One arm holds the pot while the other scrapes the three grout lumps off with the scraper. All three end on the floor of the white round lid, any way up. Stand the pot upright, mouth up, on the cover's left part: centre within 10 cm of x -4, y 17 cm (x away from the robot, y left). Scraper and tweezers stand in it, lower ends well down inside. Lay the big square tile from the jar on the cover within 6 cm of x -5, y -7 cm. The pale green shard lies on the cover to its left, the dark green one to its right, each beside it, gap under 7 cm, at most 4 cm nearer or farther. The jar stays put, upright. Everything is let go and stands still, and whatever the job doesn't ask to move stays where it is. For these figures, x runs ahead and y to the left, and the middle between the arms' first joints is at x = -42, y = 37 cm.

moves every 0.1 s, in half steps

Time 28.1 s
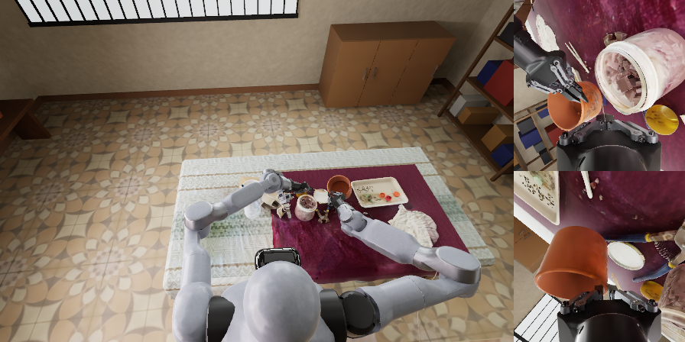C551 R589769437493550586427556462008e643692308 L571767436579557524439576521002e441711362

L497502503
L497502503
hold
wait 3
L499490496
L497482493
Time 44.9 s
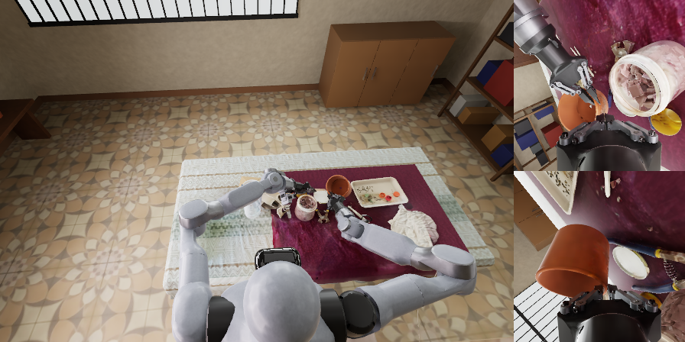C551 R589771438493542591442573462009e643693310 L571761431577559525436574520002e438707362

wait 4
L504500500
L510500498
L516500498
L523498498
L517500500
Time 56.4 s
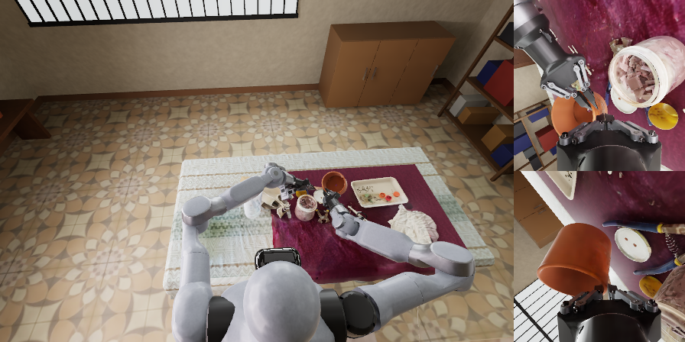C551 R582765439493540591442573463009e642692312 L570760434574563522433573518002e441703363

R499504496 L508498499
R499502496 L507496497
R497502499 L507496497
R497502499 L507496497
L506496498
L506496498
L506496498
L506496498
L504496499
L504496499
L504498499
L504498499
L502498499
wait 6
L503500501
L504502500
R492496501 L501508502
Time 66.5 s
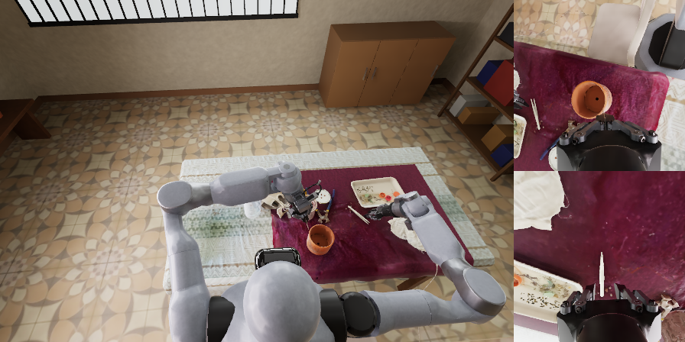C551 R632780409473588539419501442034e646693291 L548736373533594493411529466002e434665358

R510506503
hold
hold
hold
R500510500500500500488 L506516498
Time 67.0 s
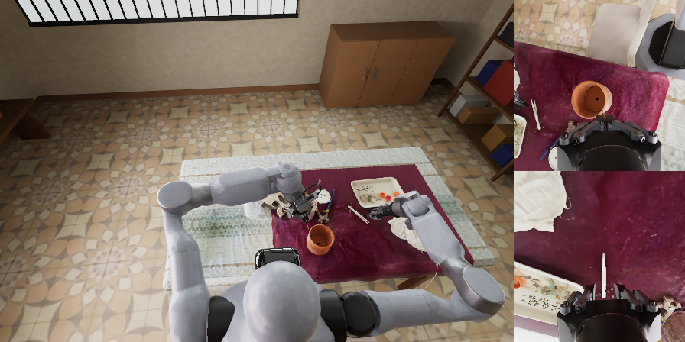C551 R633780409473588539418501442032e646692292 L548736373533594493411529466002e434666358

R499520503500500500488 L512532498
R497538503500500500489 L523570493
R494552507500500500495 L532594490
R496552506 L537612484
R496544506 L537614486
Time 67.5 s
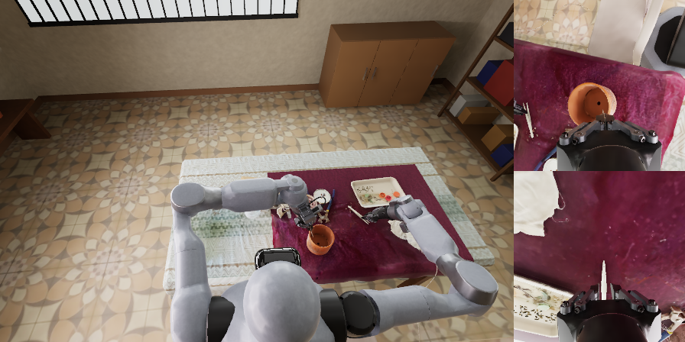C551 R632790411473588539419501442020e646693296 L556755372534594494411530466002e440674362

R498526505 L531598490
R499516503 L523578493e527566513
R500506504500500500487 L516550498e514556510
R501504502500500500487 L512534491
R500500500500500500492 L506518498
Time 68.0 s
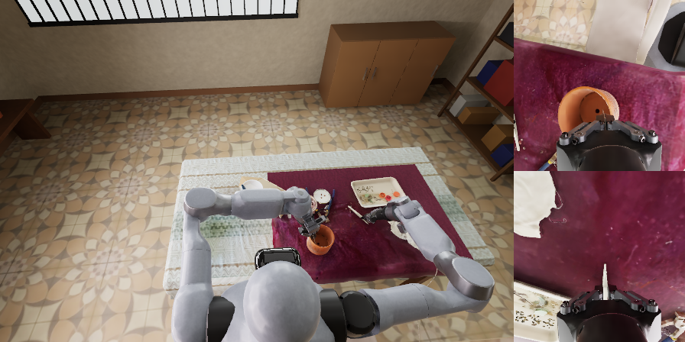C551 R631793411473588539419501442008e645693298 L560769371533594493411529466002e446685364

L504512499
R504498494 L500506500500498500514
R507494491 L501504502500498500507e498518501
R512484481 L500502500500500500505e498520501
R512472476
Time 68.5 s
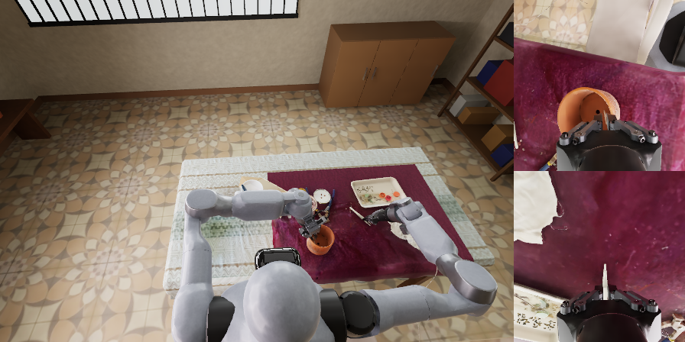C551 R633792408473589538419500442007e646693295 L561771370533594494411529466008e446687364

R507454480 L494496502
R501440485 L493492503
R495444493 L488474502
R495458498 L484458504
R496478500 L481446507e480492497
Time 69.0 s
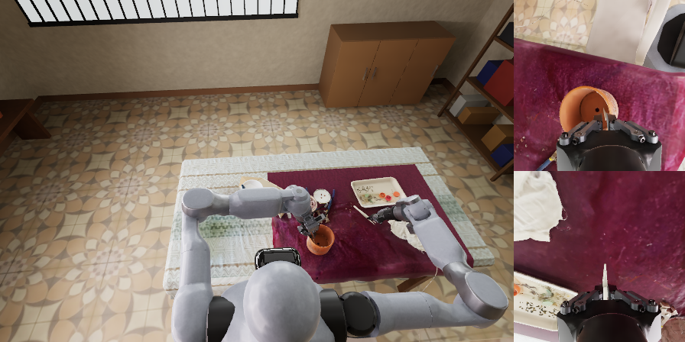C551 R634782405473589538419500442007e646693288 L559766371533594493411529465008e444685364

R498490501 L481444505e479490495
L486454503
L489466504
L493484503
L496494501
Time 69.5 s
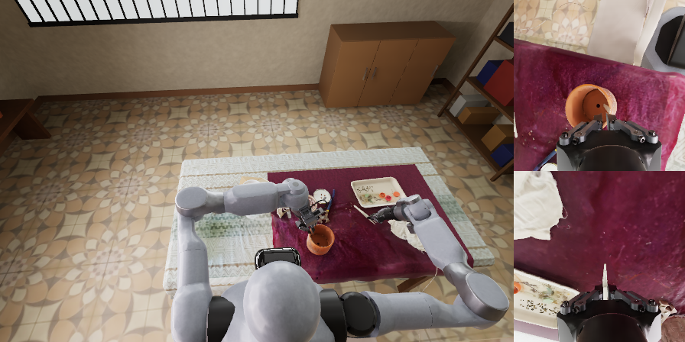C551 R633781405473588538419501442007e646693288 L556757372533594494411529465008e441683363

hold
hold
hold
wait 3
R494494500502506506500 L489494504502498499508
R489490498502514512500 L478486509502496499508
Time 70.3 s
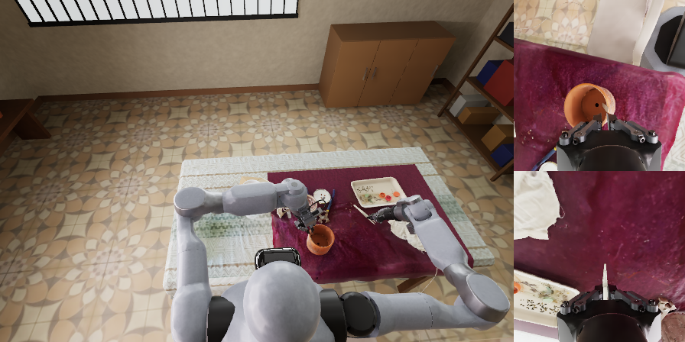C551 R633780405472587540417499445007e646693286 L555756372533594494411529465012e438682363

R476480494503526525500 L459472522506490498513
R465472492504536533500 L446464531509486496509
R461468487504542539500 L442468554515480494510
R454468485506546543500 L445476570517476494506
R453468484506548543500 L452490587519472493509
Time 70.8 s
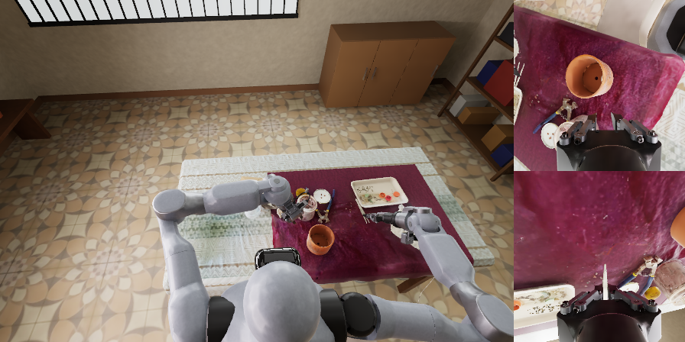C551 R625772404463575555407474474007e646695274 L543750383536593508418536455026e426680359

R449468483504546544500 L457500600521470492507
R447466486506544545500 L457504602521470492509
R449466485506546545500e484496435 L457506602520468490506
R449468483504546544500e483494438 L461508594518470491506e473532491
R446470482503544542500 L462508585517474494500e481536494
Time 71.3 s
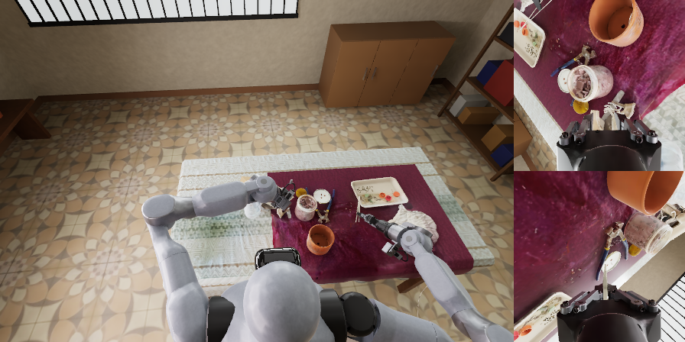C551 R613762401466555577425435513007e642696256 L531750411537585537437552443038e416683355

R446468482504546544500 L476504561512480493500
R443468481504546545500 L484502542509486495500
R442470482495540543500 L495502521504494499500
R439476480485534540500 L497502508
R440474482472524539500 L501500502
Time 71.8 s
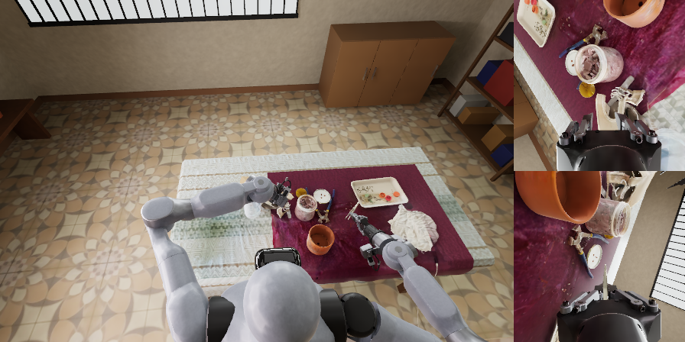C551 R601755396478550584465416541008e639700248 L528751419536582545443557440039e415687355

R438480479459516537500
R443474485453512535500
R443476485451510536500
R448476488451510536500
R453480488449510534500
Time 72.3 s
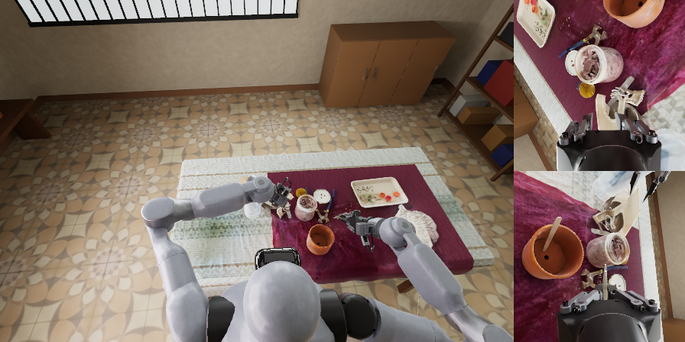C551 R587751390467572561495434575008e643700261 L528751419535582544443557440039e415687355

R453480488449512534500
R455482487450512536500
R454484485448512537500
R455484487447512535500
R455486487447512535500
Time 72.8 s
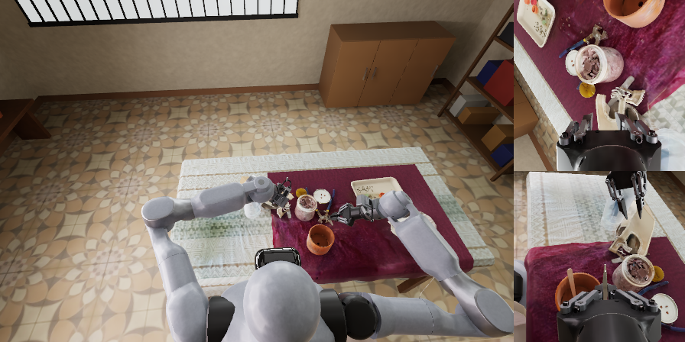C551 R573747385445579528519479596008e646695281 L528751419535582545443557440039e415686355

R456490485449512534500
R465516488457510527500
R471536492465506522500
R483566496479504512500
R492586501491502504500
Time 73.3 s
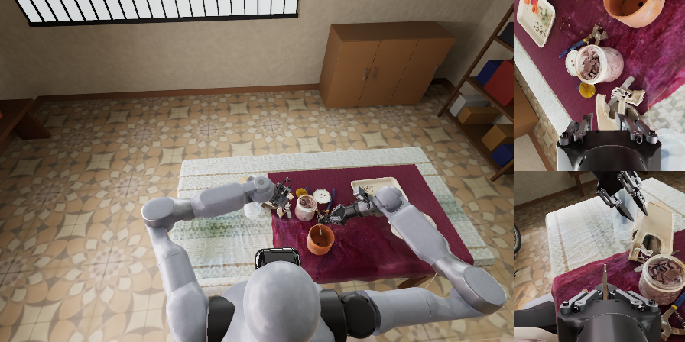C551 R564751383429570508526515595008e646692293 L528751419535582545443557440039e415686355

R495588498
R494582500
R494564502
R494550500
R496532501
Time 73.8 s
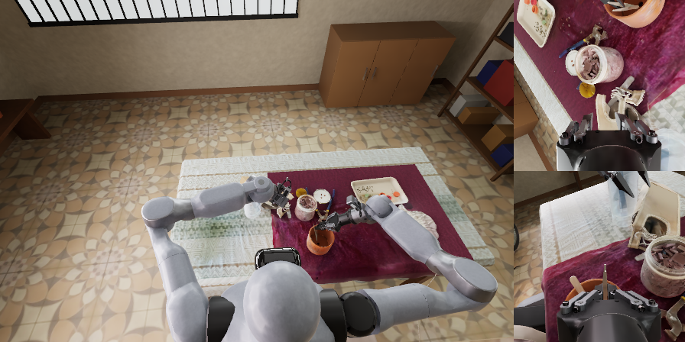C551 R562769384429570507526517595008e645692298 L528751419535582545443557440039e415686355

R497522499
R498510501498500501510
R499504498498500501510
R499502498500500500507
R499504498
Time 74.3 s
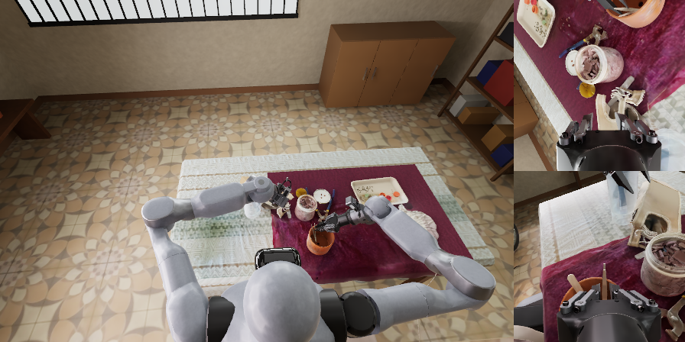C551 R562771385429570507526517595016e645692299 L528751419535582545443557440039e415686355

R499504498
R501504497
hold
hold
R506490498
R512480498
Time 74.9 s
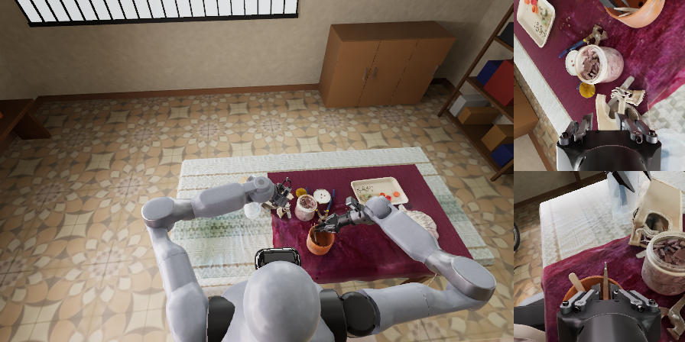C551 R562770384429570506526518595016e645692298 L528751419535582545443557440039e415686355

R519456506503504501500
R525440510504506500500
R518434530512518504500
R507436547517530506500
R495458555523540509500
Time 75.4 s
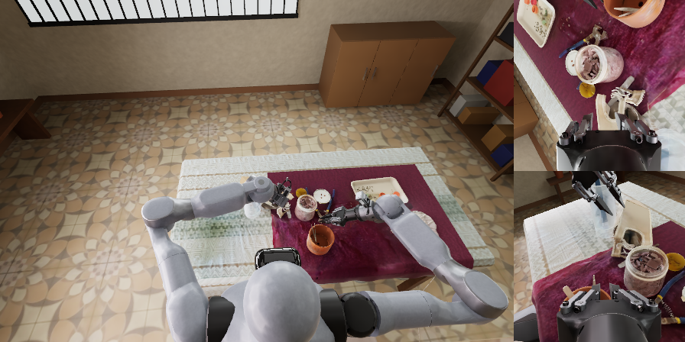C551 R567757392430567526543510590016e646693289 L528751419535582545443557440039e415686355

R486474563527548509500
R480494555525550510500
R477504547523550510500
R478516545511548502519
R480522544500548496519
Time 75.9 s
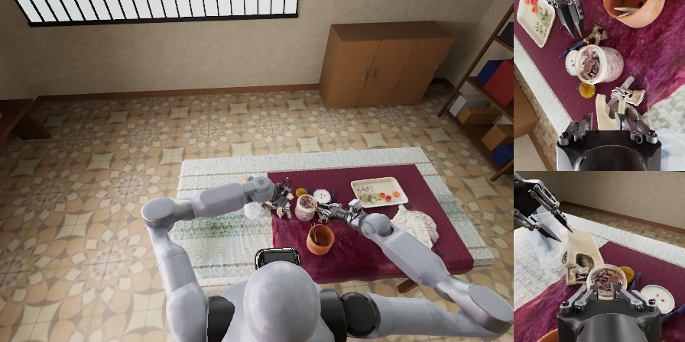C551 R566756409451555567580498560027e646693283 L528751419535582545443557440039e415686355

R478522543491540488518
R481528539481534484508
R485516534484522485500
R488504524489512489500
R499500513496508495500
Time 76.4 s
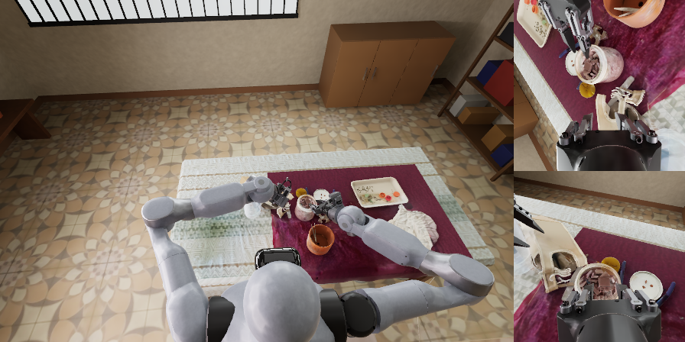C551 R563762417475568569592494540039e644691302 L528751419535582545443557440039e415686355

R497494508
R501496502
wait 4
R496508512490500495496
R491520523479502491500
R492520535479502489500
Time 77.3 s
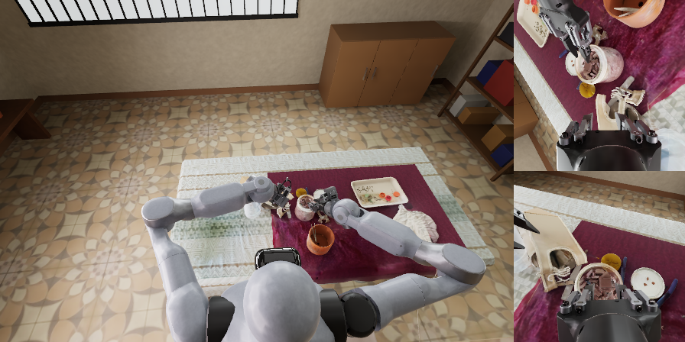C551 R562764419478574563592494539036e643689309 L528751419535582545443557440039e415686355

R496522534477502490500
R500516523486502492500
R502506516e489474521
R503514503e493474509
R503520501
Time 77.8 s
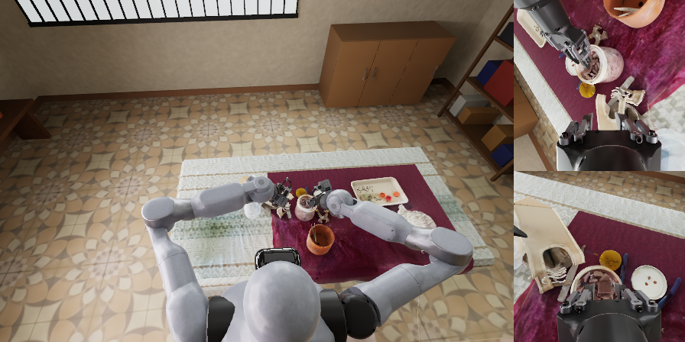C551 R561769423482581556592494539036e638684320 L528751419535582545443557440039e415686355

R501524502
R499522503
R500520500e494484511
R500514500e493478509
R503506501
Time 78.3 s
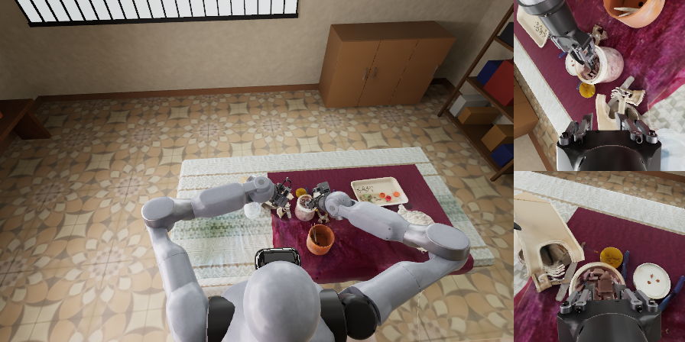C551 R561772424482581556592493539036e637682322 L528751419535582545443557440039e415686355

R502504499
R500502500500500500482
R500504500500500500482
R502504499500500500488
R502504499500500500495e497490503
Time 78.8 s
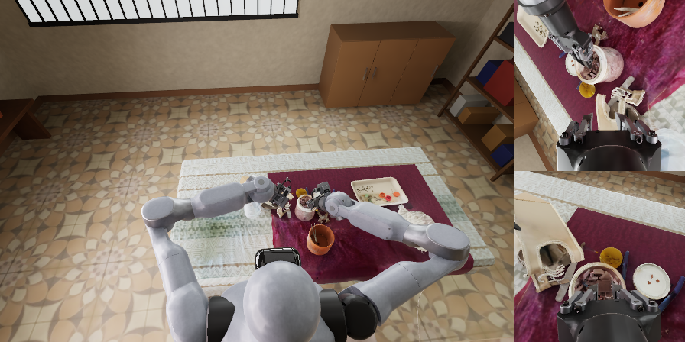C551 R561772424482581556592494539024e637682322 L528751419535582545443557440039e415686355

R502494499500500500495e496484501
R501484497500500500495
R500476500500500500505
R500476500
R500482504e496480500
